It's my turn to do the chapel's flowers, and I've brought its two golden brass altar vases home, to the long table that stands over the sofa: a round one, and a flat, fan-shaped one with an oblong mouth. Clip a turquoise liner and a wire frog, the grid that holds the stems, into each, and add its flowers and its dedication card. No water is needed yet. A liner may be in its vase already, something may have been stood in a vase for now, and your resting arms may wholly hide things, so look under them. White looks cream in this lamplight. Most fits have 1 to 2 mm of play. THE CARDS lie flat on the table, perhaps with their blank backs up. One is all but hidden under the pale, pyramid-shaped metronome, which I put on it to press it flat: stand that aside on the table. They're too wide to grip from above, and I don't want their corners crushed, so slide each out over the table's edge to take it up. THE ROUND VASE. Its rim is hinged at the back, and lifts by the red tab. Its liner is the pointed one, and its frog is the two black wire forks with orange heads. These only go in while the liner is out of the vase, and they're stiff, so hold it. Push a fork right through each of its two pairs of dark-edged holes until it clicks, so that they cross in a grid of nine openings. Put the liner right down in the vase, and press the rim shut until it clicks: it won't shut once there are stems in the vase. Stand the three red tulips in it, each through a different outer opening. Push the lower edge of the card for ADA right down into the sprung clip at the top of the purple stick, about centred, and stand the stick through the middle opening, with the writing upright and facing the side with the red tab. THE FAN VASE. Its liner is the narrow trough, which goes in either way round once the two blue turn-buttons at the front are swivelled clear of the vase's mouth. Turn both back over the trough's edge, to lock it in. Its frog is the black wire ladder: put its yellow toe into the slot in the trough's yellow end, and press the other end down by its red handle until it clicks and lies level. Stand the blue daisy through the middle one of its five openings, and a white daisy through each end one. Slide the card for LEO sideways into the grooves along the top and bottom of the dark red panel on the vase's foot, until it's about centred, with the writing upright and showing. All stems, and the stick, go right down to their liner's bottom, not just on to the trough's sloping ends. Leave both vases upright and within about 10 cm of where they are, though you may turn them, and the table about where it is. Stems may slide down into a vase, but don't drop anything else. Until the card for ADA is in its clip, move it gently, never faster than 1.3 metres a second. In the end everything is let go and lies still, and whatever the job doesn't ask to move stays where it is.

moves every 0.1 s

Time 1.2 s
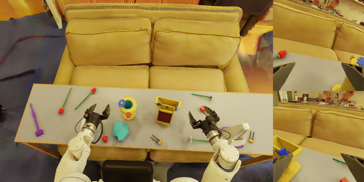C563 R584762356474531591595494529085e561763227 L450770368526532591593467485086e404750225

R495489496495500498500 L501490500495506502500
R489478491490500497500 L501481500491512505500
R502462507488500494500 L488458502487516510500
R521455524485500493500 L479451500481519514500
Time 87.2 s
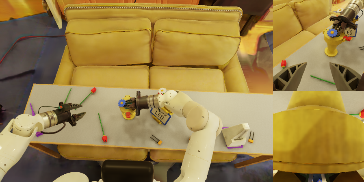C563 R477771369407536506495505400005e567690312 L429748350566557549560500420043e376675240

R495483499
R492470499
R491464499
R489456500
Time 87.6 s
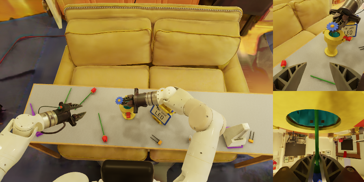C563 R474759368407536506495504400005e568681310 L429748350566557549560500420043e376675240

R488452499
R500449501500502503496
R512448503498504506496e527483483
R538462507497508509496e543498478
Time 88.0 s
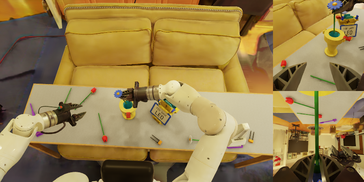C563 R476739369405531510490502400005e575673304 L429748350566557549560500420043e376675240

R555472509497510512496
R566485510497512511496
R566488510498512511496
R567494509500512509496
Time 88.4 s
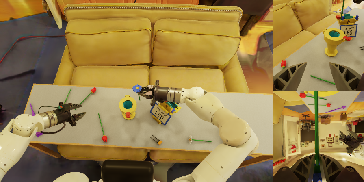C563 R503732373404515525474497403005e592677293 L429748350566557549560500420043e376675240

R568499509501512507496
R568505507502512506496e532523469
R569508509503512505496e528525470
R564510506503511503496
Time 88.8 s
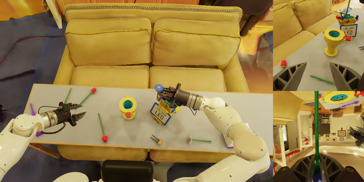C563 R527734374408507539461497408005e603685282 L429748350566557549560500420043e376675240

R559511505503511501496
R546511503503508500496
R534510501502506500496
R517504501501503500496
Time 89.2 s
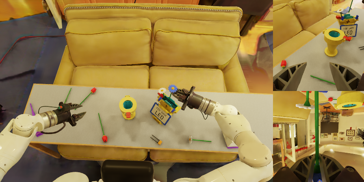C563 R547737375413505550450501413005e607689275 L429748350566557549560500420043e376675240

R506502500
hold
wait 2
R500505500
R500510500
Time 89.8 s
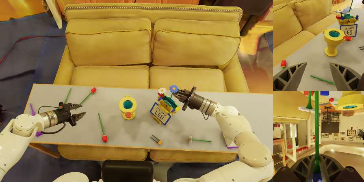C563 R548739375414505550450501414005e607690275 L429748350566557549560500420043e376675240

R500513500
R500512500
R500515500
R500518500
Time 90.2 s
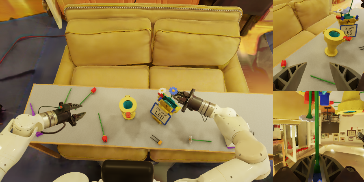C563 R548743375414505551449501414005e606692278 L429748350566557549560500420043e376675240

R500520500
R500519500
R500525500e495520507
R500531500e494526508
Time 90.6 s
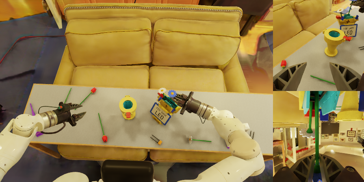C563 R548752375414505550450501414005e604697281 L429748350566557549560500420043e376675240

R500526500
R500518501
R501515501
R500516500
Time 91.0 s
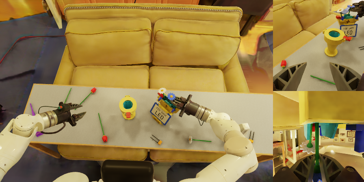C563 R548762375414505550450501414005e602704284 L429748350566557549560500420043e376675240

R500510501
R500503501e500508499
Re501505498
R502499501
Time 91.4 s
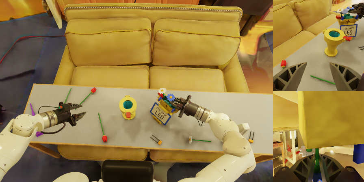C563 R547764375413505550450501413005e601706284 L429748350566557549560500420043e376675240

hold
hold
hold
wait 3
R500499500500499500514
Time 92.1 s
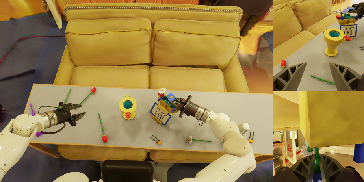C563 R548764375414505550450501414006e601706284 L429748350566557549560500420043e376675240

R500499500500499500513
R500500501500500500509
hold
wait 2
R507500496
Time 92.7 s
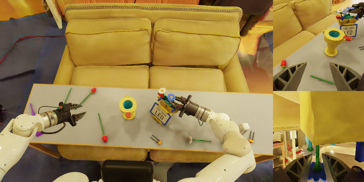C563 R548763375413505550450501413016e602706283 L429748350566557549560500420043e376675240

R514500492
R531500485499500497500
R542499480499499494500
R542503478496498482513
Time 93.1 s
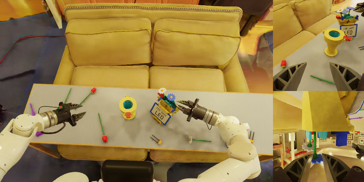C563 R560765367413514547452502412019e605703277 L429748350566557549560500420043e376675240

R535508476493496470513e523466459
R528504476494495468507e521472451
R525504476494495467500
R520504476495495467500
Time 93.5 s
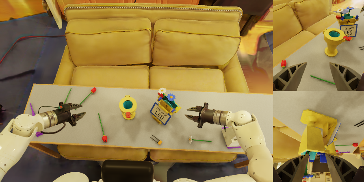C563 R572772354428560535462509408029e612694260 L429748350566557549560500420043e376675240

R515507473494494469500
R512512472494494469500
R510516471494493469500
R508519470493493469500
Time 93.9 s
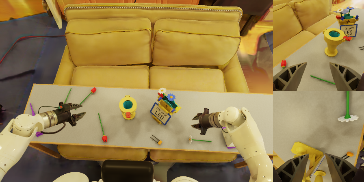C563 R579780341463591520475511404029e613695251 L429748350566557549560500420043e376675240

R508522469493493468500
R508526470493493468500
R508530470492493468500
R510532473491493470500
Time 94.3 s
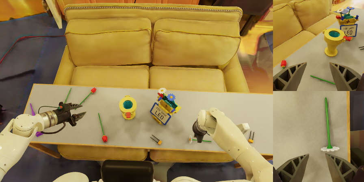C563 R584789331503600508485509401029e613691256 L429748350566557549560500420043e376675240

R510532476491493472500e481480554
R510525484493495478500e480486548
R505519490495496485500
R504509497498498493500
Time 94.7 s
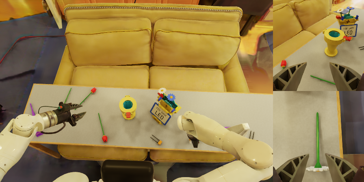C563 R587800324534594499494500400029e606684276 L429748350566557549560500420043e376675240

R502503498
R502500501
Re498496502
hold
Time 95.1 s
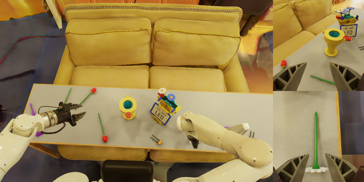C563 R587800323535594498495500400029e605684277 L429748350566557549560500420043e376675240

R502499502
hold
hold
hold
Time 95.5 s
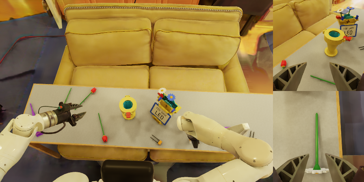C563 R588800324535594498495500400029e605684277 L429748350566557549560500420043e376675240

R503508500
R506515500
R507519498
R507519499500500499500e492498513
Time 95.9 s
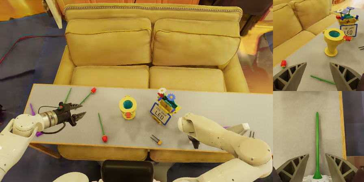C563 R589806324535594499494501400029e605685278 L429748350566557549560500420043e376675240

R505515499e490493514
R506509499
R504505500500500499471
R501502499500500500471
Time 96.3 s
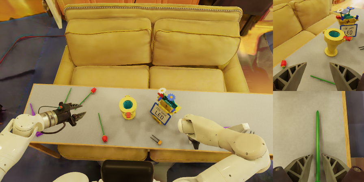C563 R591809324536593499495501400010e602684282 L429748350566557549560500420043e376675240

R500501499500500500485
hold
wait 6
R500491499
R500482499
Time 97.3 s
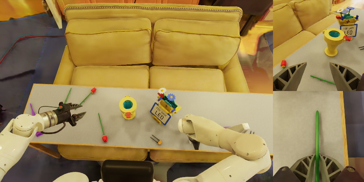C563 R591807323536593498495500400005e603683280 L429748350566557549560500420043e376675240

R496462509501509509496
R493448516501518517496e511475468
R491444527505521523496e514484462
R489447527507520525496
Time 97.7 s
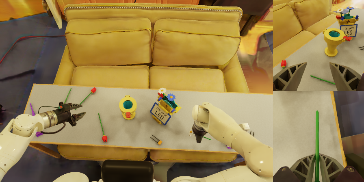C563 R587788329509599496472498404005e607678268 L429748350566557549560500420043e376675240

R484453526508518528496
R480456529510515530496
R478459531513512530496
R477461531514509530496
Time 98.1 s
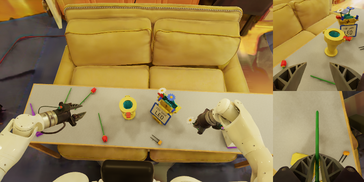C563 R577772339467594513455497411005e613688253 L429748350566557549560500420043e376675240

R476462531516507530496
R479463531517506530496
R479464531518503529496
R481466530519502528496
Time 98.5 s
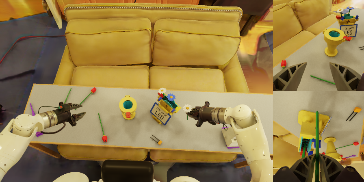C563 R566755353433564538451501413005e614697247 L429748350566557549560500420043e376675240

R484471525518502525496
R487476522516501522496
R490482516512500516496
R495492511508500510496e497491518
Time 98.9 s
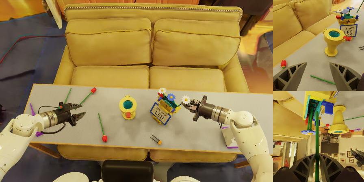C563 R561745361419532550450506414005e613693252 L429748350566557549560500420043e376675240

R498497505504500505496
R501499503
R501498502
R501498501
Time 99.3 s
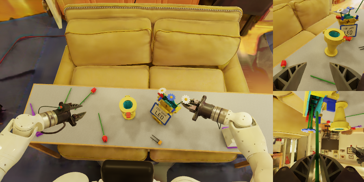C563 R560745362418528550449507414005e613693253 L429748350566557549560500420043e376675240

R501498501
R501498501
R501498501
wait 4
R499505501
R499510501
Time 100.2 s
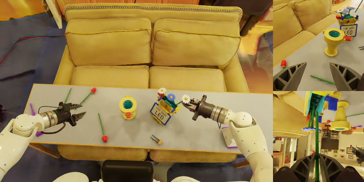C563 R560744362418528551449508414005e613692254 L429748350566557549560500420043e376675240

R499515501500500500496
R499516501
R499519501500500501495
R499521502501500502495
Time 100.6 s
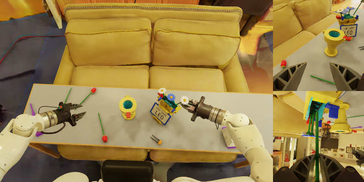C563 R560750363418525551450509414005e612691260 L429748350566557549560500420043e376675240

R499524502
R498522502501500501495
R497527503503499503495
R496535504503499504495
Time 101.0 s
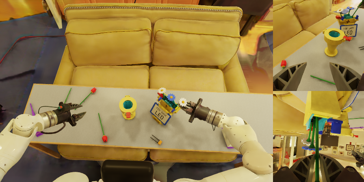C563 R559759365417520551450511414006e609693269 L429748350566557549560500420043e376675240

R495533502e492521520
R496525502e496517509
R497517505
R495517505
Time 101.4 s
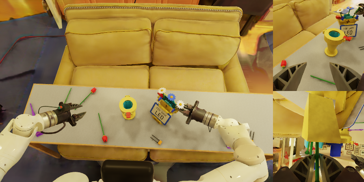C563 R557768366416519551450511414006e607699275 L429748350566557549560500420043e376675240

R497511503
R499504501
hold
hold
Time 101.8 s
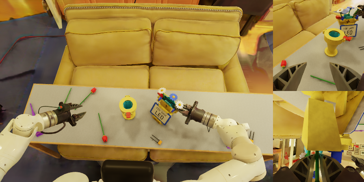C563 R557771366416519551450511414006e606700277 L429748350566557549560500420043e376675240

hold
R499501500500500500514
R499501500500500500512
R499501500500500500508
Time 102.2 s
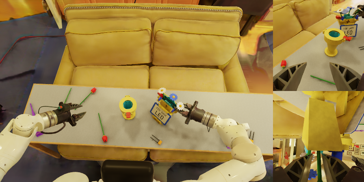C563 R557770367416519551450511414016e606700277 L429748350566557549560500420043e376675240

R500501499
hold
hold
R507499496
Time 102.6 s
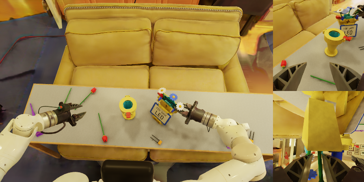C563 R557771366416519551450511414016e607700276 L429748350566557549560500420043e376675240

R514497492
R535497485497506498500
R551498481495511497500
R560495477491516496540e522497428
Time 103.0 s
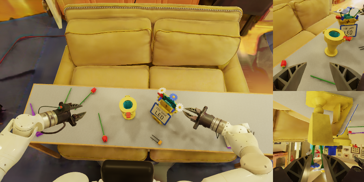C563 R572771358422527557442506418023e610699262 L429748350566557549560500420043e376675240

R560491476489520495540e517508407
R560477479492521495540
R556471478493518496524
R556469479493517496512
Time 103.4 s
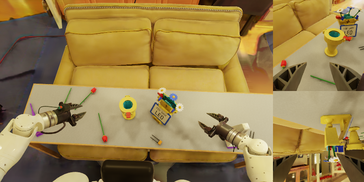C563 R594768347440541569424499435070e612702231 L429748350566557549560500420043e376675240

R556470477493517495500e486507449
R556469477493517495500
R556471475491517495500
R558473475490519494500
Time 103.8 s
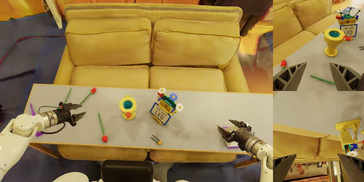C563 R620757334465557574409496460073e605703213 L429748350566557549560500420043e376675240

R559474476489521493500e491479479
R560479478489520493500e495475488
R561485478490518494500
R553507487495511496500
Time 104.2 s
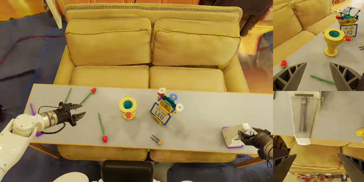C563 R640750325487569571401499483073e603696208 L429748350566557549560500420043e376675240

R542526496499504498500
R520535500e508496517
R505530501e505495510
R499518500
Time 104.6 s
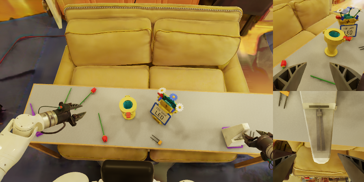C563 R650761325491570571401501487073e606695213 L429748350566557549560500420043e376675240

R500506499
hold
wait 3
R497504503500500498500
R492508506501500496500
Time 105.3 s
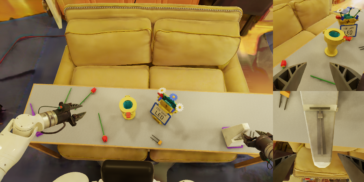C563 R650763325493570571401503487073e606695213 L429748350566557549560500420043e376675240

R490511509
R494511510
R496511512
R499512511
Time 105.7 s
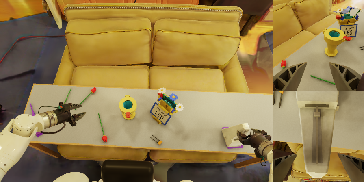C563 R647768330493570571401504487073e607696215 L429748350566557549560500420043e376675240

R499510509
R499507507
R500503503500500501460
R501501501500500501460
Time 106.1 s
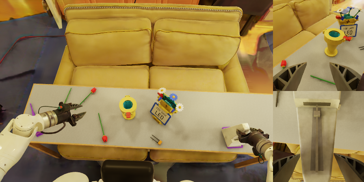C563 R647770332493570571401504487054e608696217 L429748350566557549560500420043e376675240

R501500500500500500460
R500500500500500500460
R500500500500500500460
R500500500500500500460
